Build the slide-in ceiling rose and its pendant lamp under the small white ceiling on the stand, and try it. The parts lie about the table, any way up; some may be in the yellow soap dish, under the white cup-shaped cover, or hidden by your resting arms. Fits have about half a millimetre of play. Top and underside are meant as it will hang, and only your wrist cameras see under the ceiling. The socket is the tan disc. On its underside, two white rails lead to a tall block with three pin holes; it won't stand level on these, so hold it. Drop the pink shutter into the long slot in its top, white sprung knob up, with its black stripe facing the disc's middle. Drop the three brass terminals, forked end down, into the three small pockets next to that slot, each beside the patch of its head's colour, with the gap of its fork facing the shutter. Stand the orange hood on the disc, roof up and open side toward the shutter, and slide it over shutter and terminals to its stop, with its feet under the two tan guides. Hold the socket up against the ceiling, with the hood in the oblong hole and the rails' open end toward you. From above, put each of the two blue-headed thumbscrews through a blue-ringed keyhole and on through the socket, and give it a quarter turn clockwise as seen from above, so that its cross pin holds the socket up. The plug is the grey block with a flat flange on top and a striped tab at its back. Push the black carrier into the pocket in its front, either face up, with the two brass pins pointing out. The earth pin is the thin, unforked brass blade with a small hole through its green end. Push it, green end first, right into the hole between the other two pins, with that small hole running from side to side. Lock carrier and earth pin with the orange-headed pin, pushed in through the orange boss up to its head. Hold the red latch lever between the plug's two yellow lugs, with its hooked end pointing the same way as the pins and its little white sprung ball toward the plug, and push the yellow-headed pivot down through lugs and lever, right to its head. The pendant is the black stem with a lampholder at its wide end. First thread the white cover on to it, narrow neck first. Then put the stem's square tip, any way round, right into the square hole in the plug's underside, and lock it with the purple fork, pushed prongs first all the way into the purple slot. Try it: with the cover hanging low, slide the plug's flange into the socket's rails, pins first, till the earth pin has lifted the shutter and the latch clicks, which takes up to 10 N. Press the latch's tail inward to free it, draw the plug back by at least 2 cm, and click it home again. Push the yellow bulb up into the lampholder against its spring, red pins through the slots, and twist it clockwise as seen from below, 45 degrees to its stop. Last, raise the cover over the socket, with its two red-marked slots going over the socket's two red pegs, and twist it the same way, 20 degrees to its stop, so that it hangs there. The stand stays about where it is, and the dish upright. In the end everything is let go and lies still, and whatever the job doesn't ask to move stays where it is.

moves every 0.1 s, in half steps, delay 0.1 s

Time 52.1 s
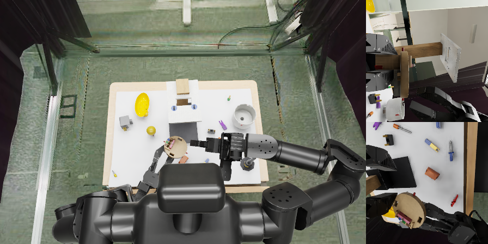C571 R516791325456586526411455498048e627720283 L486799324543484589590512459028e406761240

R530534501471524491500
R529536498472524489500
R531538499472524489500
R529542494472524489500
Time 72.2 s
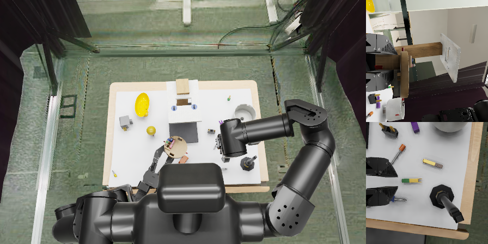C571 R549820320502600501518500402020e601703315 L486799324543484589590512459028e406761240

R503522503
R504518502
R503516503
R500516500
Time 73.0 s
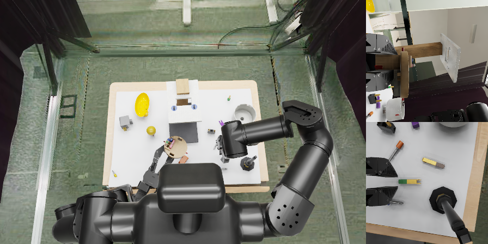C571 R549827320500600500520500402020e600705315 L486799324543484589590512459028e406761240

hold
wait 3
R499510502500500500508
R500522500501500498508
R501528498501500498506
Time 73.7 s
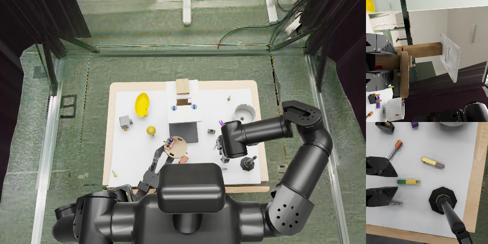C571 R549828320501600500519500402023e599706315 L486799324543484589590512459028e406761240

R502526496
R501518498
R500514500
R499514502
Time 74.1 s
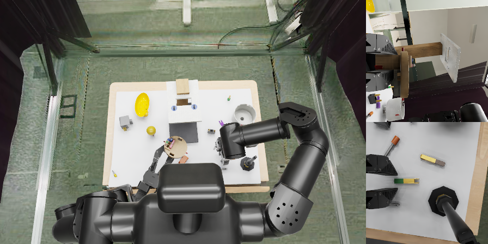C571 R549832320501600500519500402027e598709316 L486799324543484589590512459028e406761240

R500514500
R500514500
R500514500
R500512500
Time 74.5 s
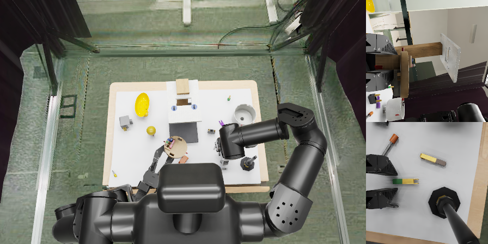C571 R549835320501600500519500402027e597710316 L486799324543484589590512459028e406761240

R500508500
hold
hold
hold
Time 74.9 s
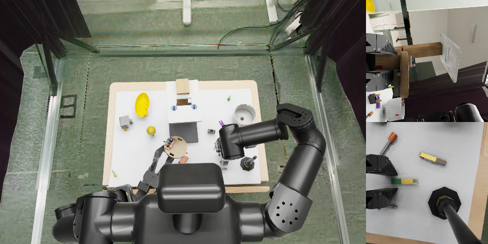C571 R549836320501600500519500402027e597711316 L486799324543484589590512459028e406761240

R500500500502500501474
R500500500502500501474
R501500498500500500482
R501500498500500500491
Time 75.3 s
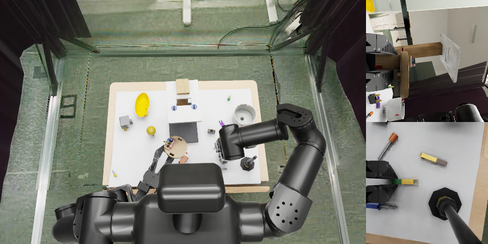C571 R549836320501600501519501402011e597711315 L486799324543484589590512459028e406761240

R501500498500500500491
R500500500500500500491
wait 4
R500474500
R498448499498500504491
R480434506500506520491
R466434511503510532490
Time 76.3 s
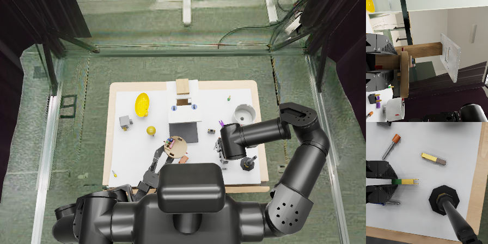C571 R548831319498600500519500402011e600708314 L486799324543484589590512459028e406761240

R465442508503512537490
R464446508501514538490
R465446508501514538490
R465444510501514536490
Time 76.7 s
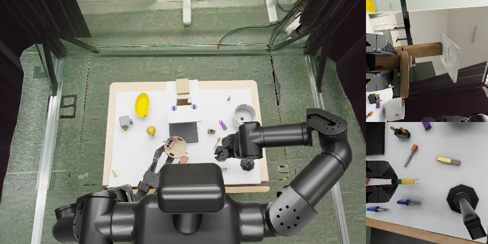C571 R540820320473596501510504401011e615703305 L486799324543484589590512459028e406761240

R465440510501516536490
R464436512501516536490
R465434510501516536490
R463434509501516536490
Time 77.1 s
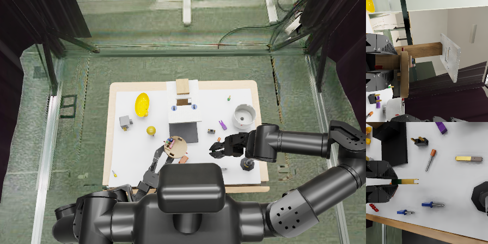C571 R533808322450586506498506400011e626701292 L486799324543484589590512459028e406761240

R461434509501518536490
R462434507501518536490
R479460503501510522490
R479462503500510520490
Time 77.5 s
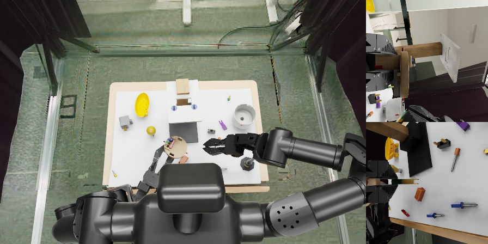C571 R525796323432572513486505401011e632701282 L486799324543484589590512459028e406761240

R464446506500514529490
R474460504501510522490
R475464502501510522490
R463450503502514529490
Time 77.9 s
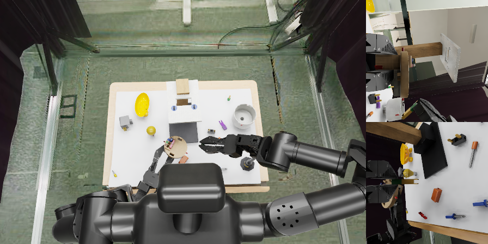C571 R519787324422559519478503402011e634702278 L486799324543484589590512459028e406761240

R456446500500516533490
R453448496500516535490
R452452496501516536490 L506494487500500496490
R451456493501514536490 L513490475498502490490
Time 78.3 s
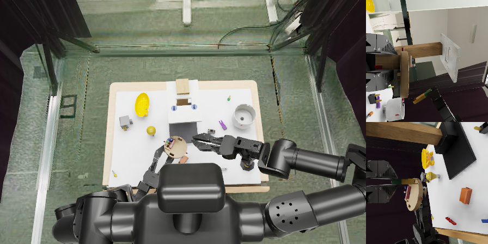C571 R510775325413538530467499406011e634704277 L486798324543484589590512459028e407761240

R448462489500512535490 L522478475495506487490
R447466491499512537490 L523470484496508485490
R452476489500508533490 L513478491498506490490
R461486489500506524490e473550525 L502496495
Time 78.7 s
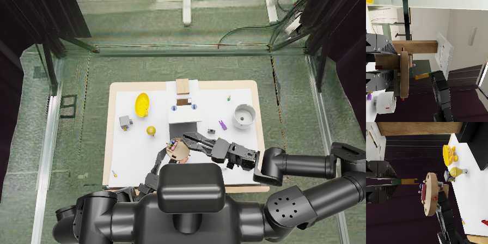C571 R500766325409514539459491409011e630711283 L490794320544481588590503456028e407761238

R470490493499506517490e478542514
R477486498500504515490
R482500496500502511490
R486508498501502507490
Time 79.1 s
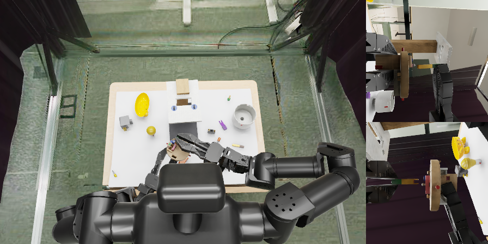C571 R494764323409503542458485411011e625718287 L490793320544481588589502455028e407761238

R488512497501502507490
R489510500499502506490
R490512498500502504490
R490508498502502505490
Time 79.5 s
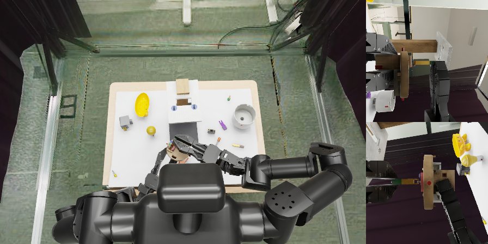C571 R492766323410499544457484411011e622723288 L490793320545482588589502455028e407761238

R492506499
R496502500
R498498504
R498496504
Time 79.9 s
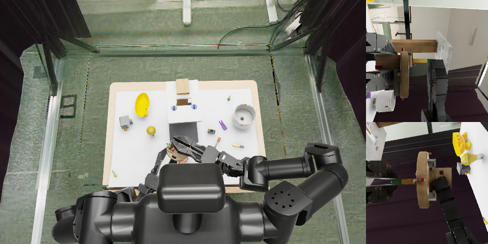C571 R491768322410497544457484411011e620725289 L490793320545482588589502455028e407761238

R499496502
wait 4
R499504502498500499490
R497510501497498497490
R498510499
R498508499
R499510497
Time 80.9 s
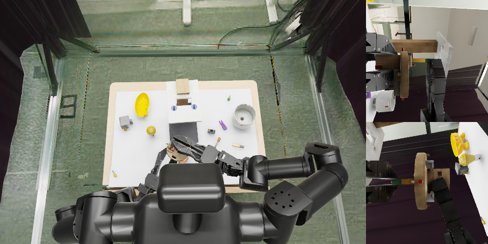C571 R491769323410499544457483411011e620725289 L490793320545482588589502455028e407761238

R499512497
R499514497
R497514497
R497512497
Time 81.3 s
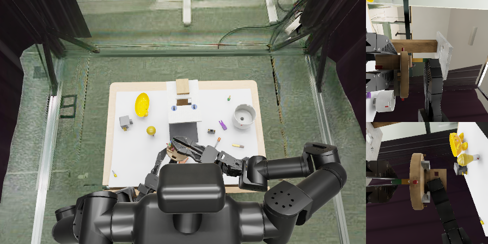C571 R491771323410499544457483411011e619726290 L490793320545482588589502455028e407761238

R499514497
R500516496
R498518495
R497518497
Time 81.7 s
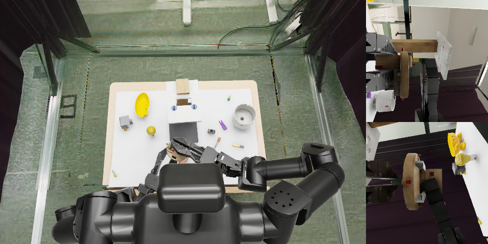C571 R490773322410499544457483411011e618728290 L490794320545482587589502455028e407761238

R497518497
R497518497
R499510497
R499504497
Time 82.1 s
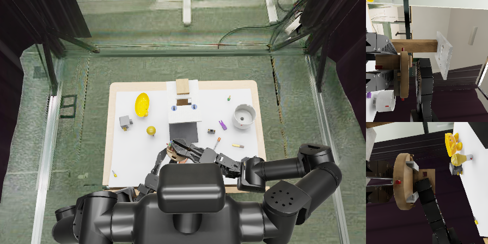C571 R490776322410499544457483411011e617730290 L490794320545482587589502455028e407761238

hold
hold
R501500498500500500514
R501500498500500500510
R500502500500500500508
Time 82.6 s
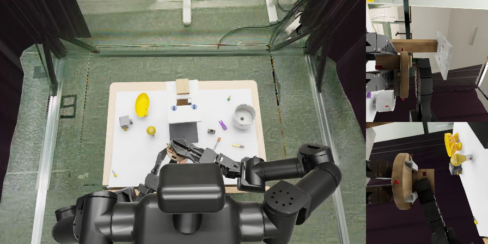C571 R490776322410499544457483411015e617730290 L490794320545482587589502455028e407761238

hold
hold
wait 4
R520484496497502501500
R539468491496502500500
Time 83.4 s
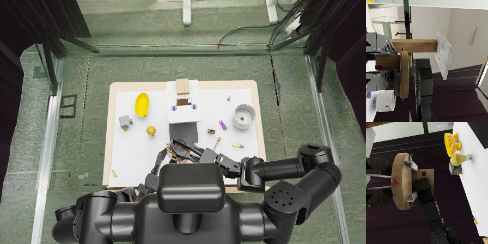C571 R490776321410499544457483411020e618729289 L490794320545482588589502455028e407761238

R548480502481508502500
R546498514470514504500
R539508516466516507500
R536512517465516508500
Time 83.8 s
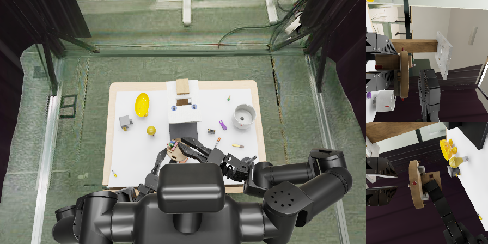C571 R499773323413504550452469418020e624724285 L490794320545482588589502455028e407761238

R535512516464514508500
R535512514464512508500
R537510515465512510500
R537510515465512510500
